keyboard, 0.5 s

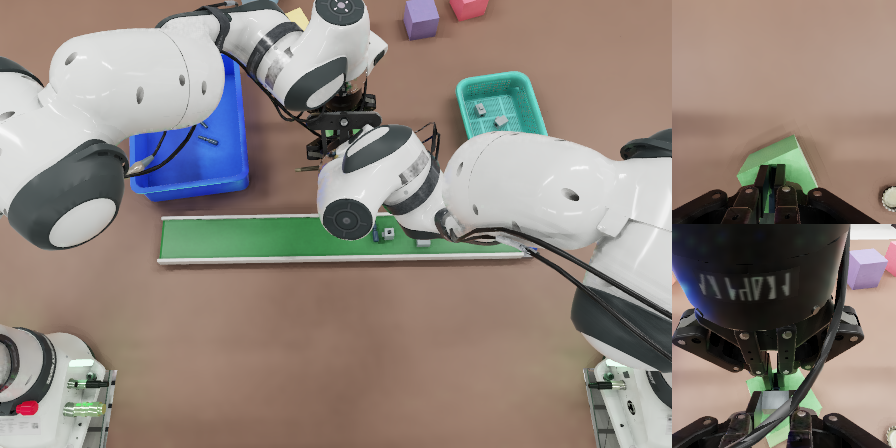R -2 947 519, -2 67 74, 100 0 3, 23. L -5 966 562, 0 100 5, 100 0 4, 8. Camera 1038, -2 94 34, 100 2 0

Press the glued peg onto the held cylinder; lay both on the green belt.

R> a1 f2 x23 L> x7
